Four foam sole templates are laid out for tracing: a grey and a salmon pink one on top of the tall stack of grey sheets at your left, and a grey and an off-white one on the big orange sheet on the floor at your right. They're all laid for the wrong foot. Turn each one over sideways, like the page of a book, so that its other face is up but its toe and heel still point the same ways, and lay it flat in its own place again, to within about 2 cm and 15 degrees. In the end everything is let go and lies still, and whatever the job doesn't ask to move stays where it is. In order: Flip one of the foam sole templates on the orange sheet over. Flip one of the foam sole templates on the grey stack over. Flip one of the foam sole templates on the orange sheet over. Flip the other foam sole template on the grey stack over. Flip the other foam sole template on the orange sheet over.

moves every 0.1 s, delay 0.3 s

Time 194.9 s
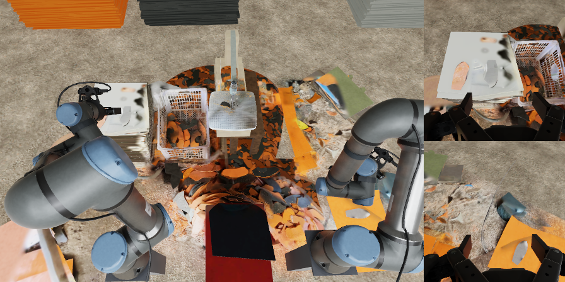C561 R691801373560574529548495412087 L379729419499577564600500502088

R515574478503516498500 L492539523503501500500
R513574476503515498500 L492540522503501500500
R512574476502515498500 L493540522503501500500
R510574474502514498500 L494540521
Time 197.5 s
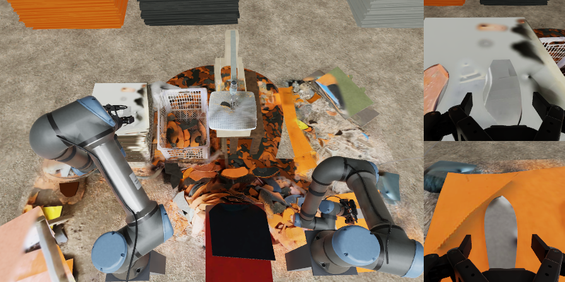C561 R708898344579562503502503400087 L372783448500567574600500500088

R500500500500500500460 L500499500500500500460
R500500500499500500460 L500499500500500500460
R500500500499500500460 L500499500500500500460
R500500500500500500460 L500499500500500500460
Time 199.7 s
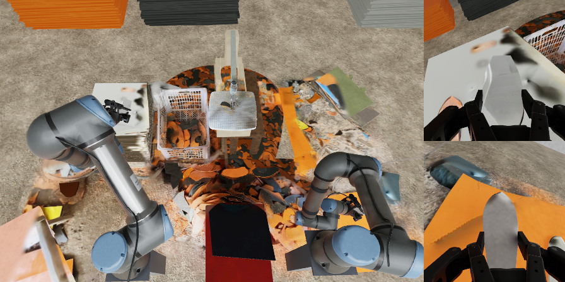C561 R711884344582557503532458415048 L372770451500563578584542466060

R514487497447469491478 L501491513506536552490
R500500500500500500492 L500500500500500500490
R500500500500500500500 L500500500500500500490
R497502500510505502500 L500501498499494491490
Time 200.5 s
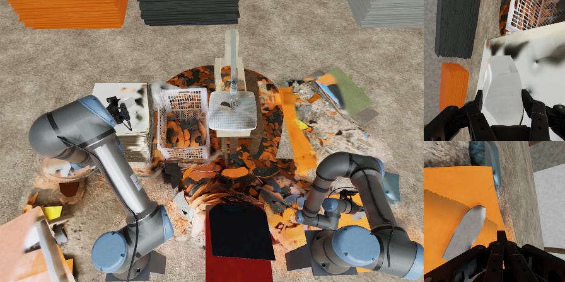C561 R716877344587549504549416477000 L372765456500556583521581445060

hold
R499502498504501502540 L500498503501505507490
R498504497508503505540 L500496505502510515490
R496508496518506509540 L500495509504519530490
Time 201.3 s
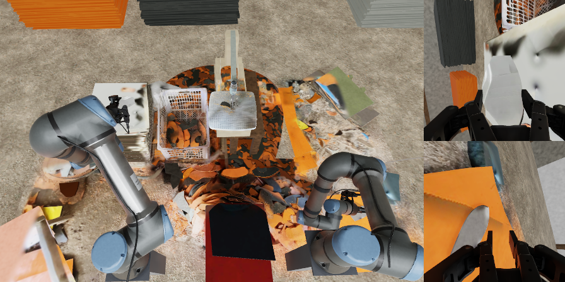C561 R715880343581557510555430455046 L372764459500551586474583451060

R492513491538513520522 L501500514506529557490
R492510492533511517510 L501502513505526553490
R494508494528509514500 L500502511505524550490
R495505495519506509500 L500502508504517537490
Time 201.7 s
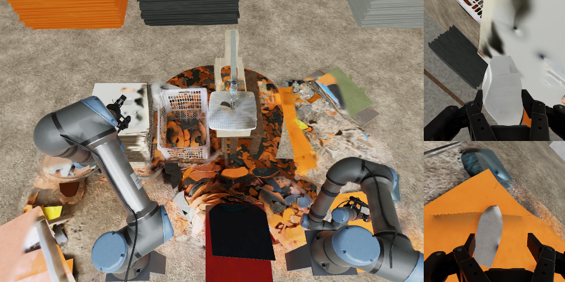C561 R712884341571566526558467425087 L372763464500545589418551474060

R497503495514505507500 L500502506503512526490
R498501497506502504500 L500501503501505512490
R500500499503501502500 L501500502500502505490
hold
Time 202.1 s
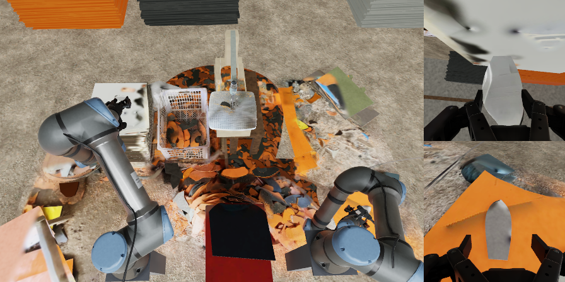C561 R710886340564566538553497415087 L372764467500540592400504498060

hold
hold
hold
R503503501500500499500 L500503493
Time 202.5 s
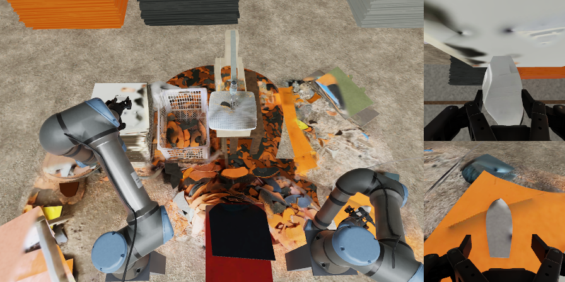C561 R710886339564566539552500415087 L372764467500540592400500500060

R505507503501500498500 L500507485
R507513504501500497500 L500511478498500500490
R508516504502501496500 L500513476495500500490
R508518503501501496500 L500513477492500500490
R507518503501501497500 L499513477490500500490
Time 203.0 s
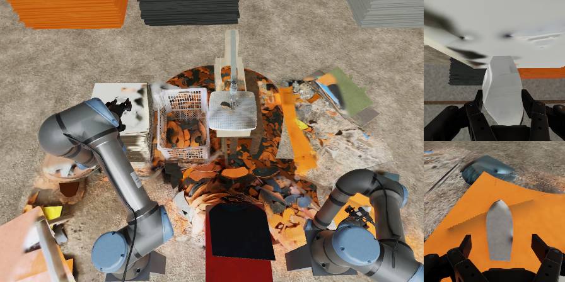C561 R712888341565564540552501415087 L372766463500540592400500500060

R504517502 L499515479490500500490
R502515501 L499517480490500500490
R501512499 L499518484490500500490
R500510499 L499519486490500500490
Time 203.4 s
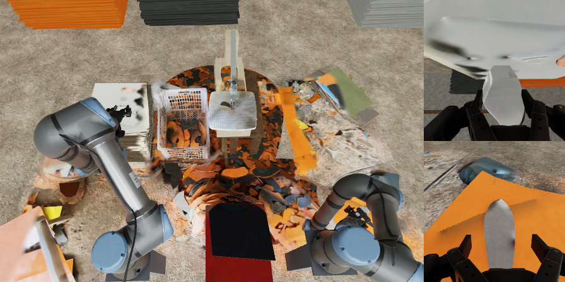C561 R714894342568561541551500414087 L372771455500550587400500500060

R500508499 L499518489491500500490
R500508499 L500519490491500500490
R500505499500500500460 L500516493492500500490
R500502499500500500460 L500515495493500500490
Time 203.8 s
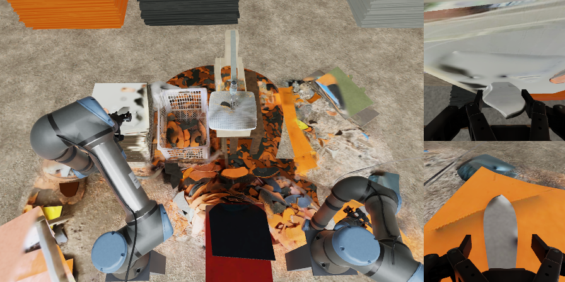C561 R715898342568561541551500414087 L372777450500560580400500501060

R499500498500500500460 L500509498496500500529
R499500499500500500460 L500504499498500500529
R499500499500500500460 L500501500499500500529
R499501499500499500460 L500500500500500500520
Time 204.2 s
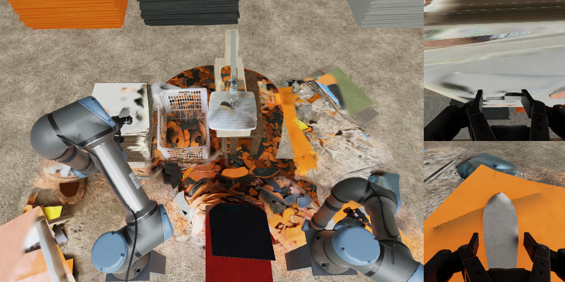C561 R715899342568561541551500414053 L372782448500567575400500501059

R499501499500499500460 L500500500500500500509
R500500499500500500460
hold
hold
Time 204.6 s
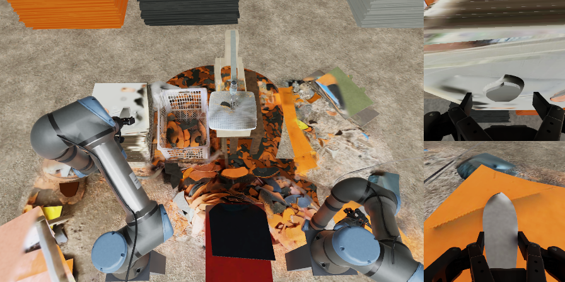C561 R715899342568561541552500415052 L372782448500567574400499501088

hold
hold
hold
hold
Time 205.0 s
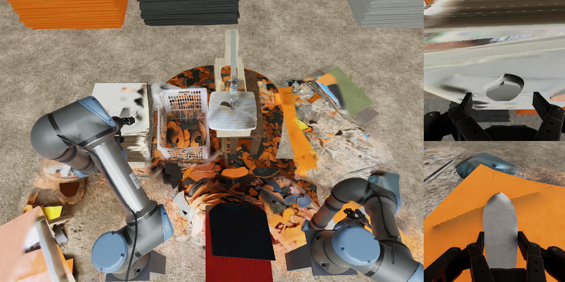C561 R715899342568561541551500414052 L372783448500567574400500501088

hold
R500489500499499499490 L500496500
R499478499498498498490 L499492500
R501463498485490489490 L497484500
R504458497473482480490 L495480500
R507461498459475471490 L490475499498501500500
R508469498455473469490 L486474498497501500500
R508478499450473469490 L477473497495502501500
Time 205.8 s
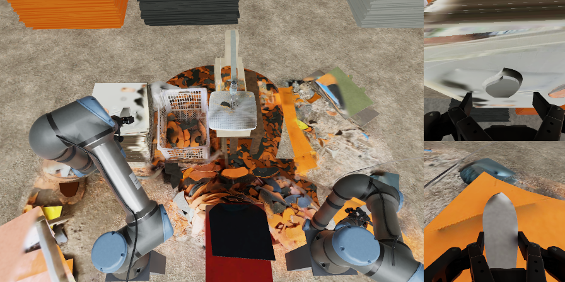C561 R715888341571559538559480422052 L371779447500567574400500500088

R509481499448474471490 L472474496495502501500
R509485500446475473490 L466478496494503501500
R510487500444477474490 L465482495494503500500
R510491501443478476490 L463488496493503501500
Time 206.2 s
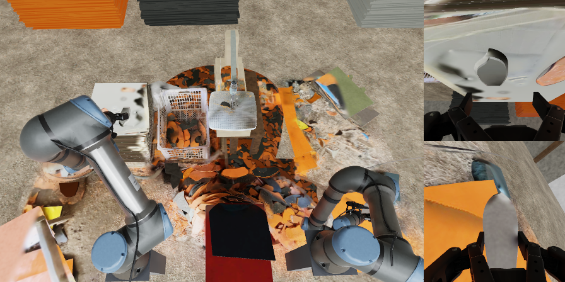C561 R718879341580552530559423474052 L364770446502571570400500503088

R510492503442480477490 L462490495493503501500
R510495502440482480490 L465495496494503501500
R510497503439483482490 L467498495495502500500
R510500503441485485490 L475501497497501500500
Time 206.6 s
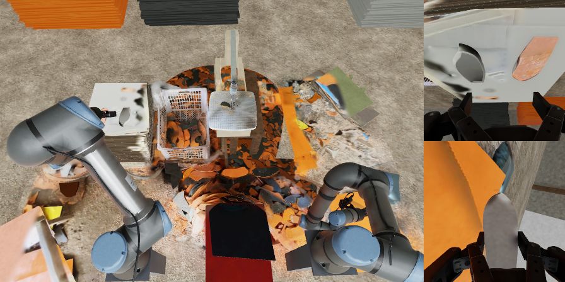C561 R722875341588543519530418549052 L352766444504577563400500506088

R509501504445487488490 L479503497498501500500
R507502503459492492490 L486505498
R505502502470495495490 L489504499499501500500
R502502500487498498490 L495502500
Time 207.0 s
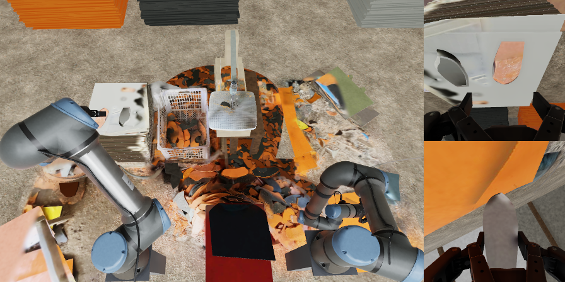C561 R726874343594535506502478597052 L341766443505580559400500509088

R501501500494499499490 L497501500
L499501500
hold
hold
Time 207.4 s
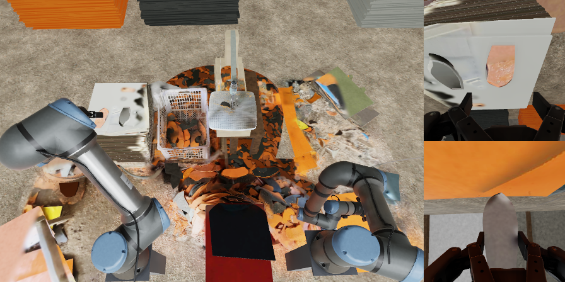C561 R727874344594533503498496600052 L339767443506581559400500509088

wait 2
R493505499 L500503500
R486509499 L500506500502500500500
R479512500500500502490 L500511500504500500500
R477513499500500504490 L501514500507500499500
R477514499500499507490 L501517500509501499500
R478514501500499508490 L501517499510501499500
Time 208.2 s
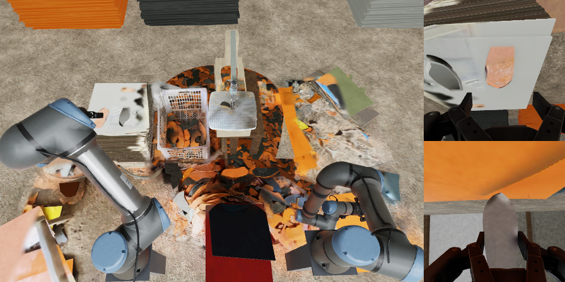C561 R724876343594533503498496600052 L339769443505579560400500509088

R479516502500499509490 L500517499510501499500
R480518502500500509490 L500516499509500499500
R483519502500500509490 L500516500506500499500
R485519502500500509490 L501515500504500499500
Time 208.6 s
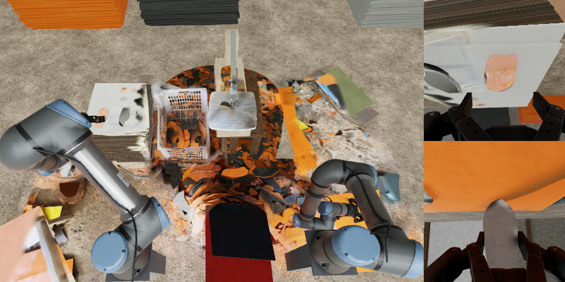C561 R716882343591542503498497600052 L339774443507572569401499510088

R487519502500499508490 L501513500
R489520502500499508490 L500511500
R492520501500499508490 L500509500
R493521501500500508490 L500508500
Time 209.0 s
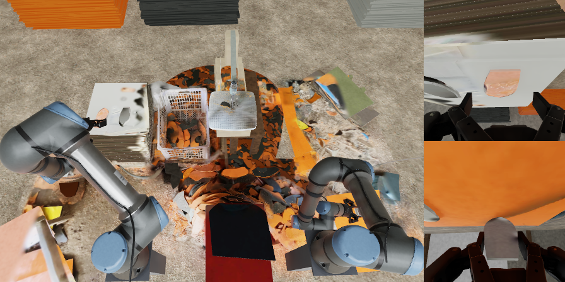C561 R710889343586551503498496600052 L339780443508567574401500510088

R496518500499500506490 L500507500
R497516500499500505490 L500507500
R499509499500500504536 L500503500500500500460
R500505499500500502536 L500500500500500500460
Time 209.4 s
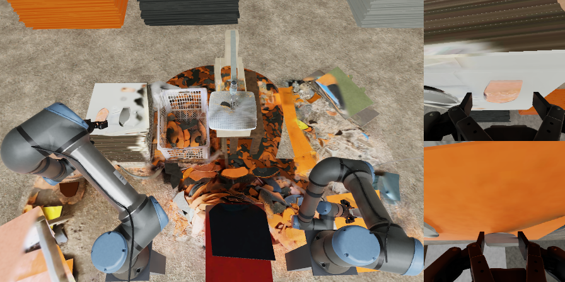C561 R707896344581559504498496600051 L339783443508567574401500510088

R500501499500500501536 L500498500500500500460
R500500501500500500528 L500498500500500500460
R500500500500500500515 L500498500500500500460
L500499500500500500460
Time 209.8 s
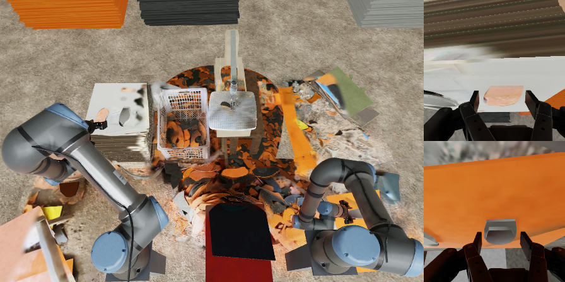C561 R707898344579562504498496600078 L339784443508567574401500510056

L500499500500500500460
hold
hold
hold
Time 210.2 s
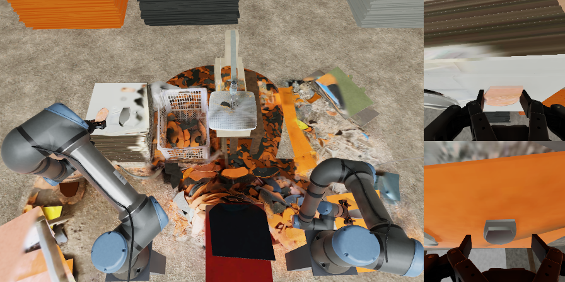C561 R707898344579561504498496600087 L339784443508567574401500510055

hold
R500496500 L500490501500499499490
R500491499 L500479501500498498490
R500484495500500501500 L501466505501487486490
R500480492500501502500 L502462509501477474490
R500477483500502506500 L503466513502467460490
R500476478501502508500 L503472514502464455490
R500478469501502511500 L503479514502462451490
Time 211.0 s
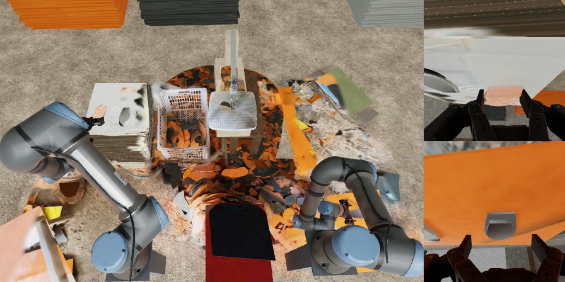C561 R707894342578562504498496600087 L339774444507566575401515496055

R500481466501503511500 L503482514502462450490
R501486461501503512500 L502486514502463449490
R501489460501503512500 L502490514502464448490
R500493459501503512500 L502493514502466447490
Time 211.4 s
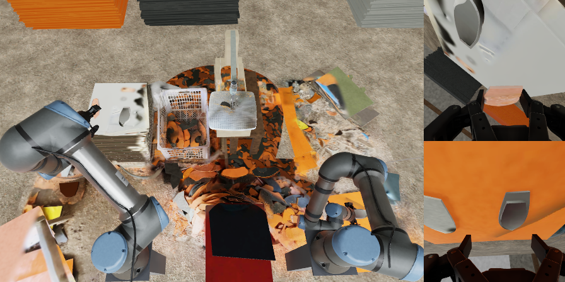C561 R707886332570571502501495600087 L340765449508560580438566457055

R500495459500503512500 L502494514502467447490
R500499462501503511500 L502496514502468446490
R501501464501502510500 L502497514502469445490
R500503471501502507500 L502499514502470444490
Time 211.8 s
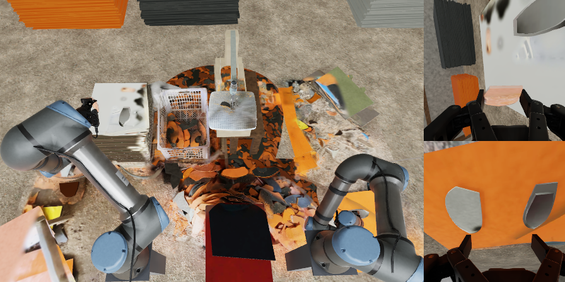C561 R707883318559581501506495600087 L340761454508552585513584447055

R500503475500501505500 L502500514502472444490
R500503484500501503500 L502502513501475448490
R499503487500501503500 L501503512501478451490
R499502493 L501504509500484464490
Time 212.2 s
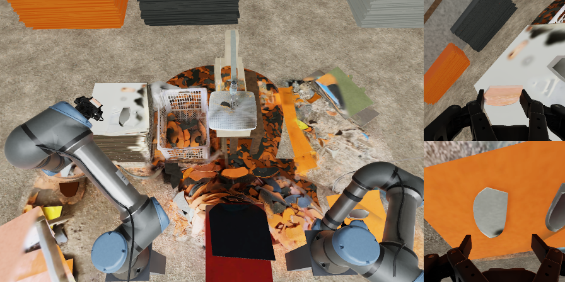C561 R707884307550586500509494599087 L341760459508545589580550467055

R500501496 L501504506501489474490
L501503503500495489490
L500502501500498495490
hold
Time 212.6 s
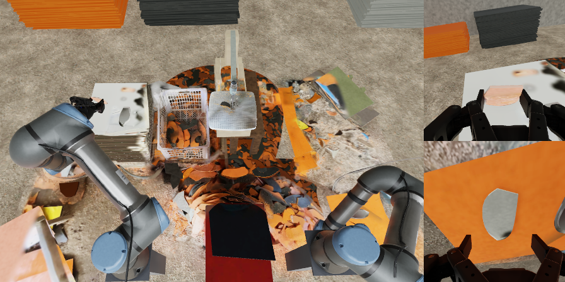C561 R707885303548588500510494599087 L341760462509540591599505488055

hold
hold
hold
R499504500 L499504492
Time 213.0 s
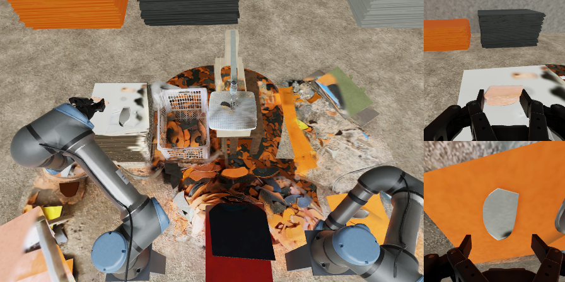C561 R707885303548588500510494599087 L341761463509539591599500490055

R499508501500500499500 L499508484
R498516501499500498500 L498513476497500500490
R497520501499500496500 L498514475495500500490
R497524501499499495500 L497515475492500501490
R498525501499499495500 L497516475491499501490
R499523501499500496500 L498519477489499501490
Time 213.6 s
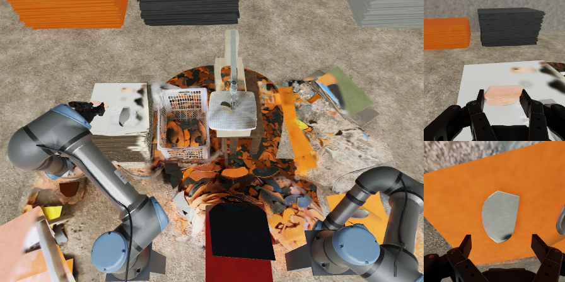C561 R706890304551586499510495599087 L341765455509543590599500490055

R499520500 L498520479489500501490
R499516500 L498521483490500501490
R499514500 L498521485491500501490
R499511500 L499522488491500500490
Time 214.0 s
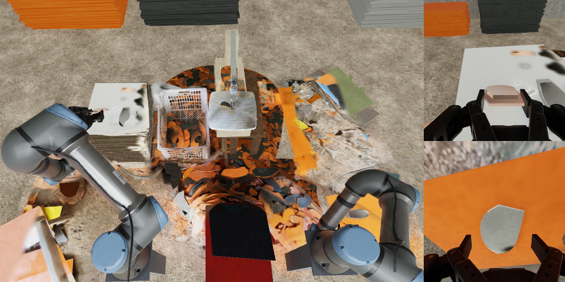C561 R706897304555584499510495599087 L340771447508553585600500490055

R499510500 L499522490491500501490
R500508500 L499520493492500501490
R500508500 L500518495493500501490
R499504499500499499460 L500512498496500500534
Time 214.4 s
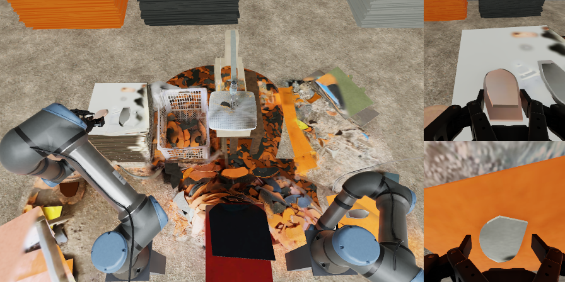C561 R706902305555584499510495599087 L339779442508563577599500490055

R499502499500499499460 L501507499498500500534
R499500499500500499460 L501503500499500500534
R500500500500500500460 L501502500499500500525
R499500500500500500460 L501502500499500500513
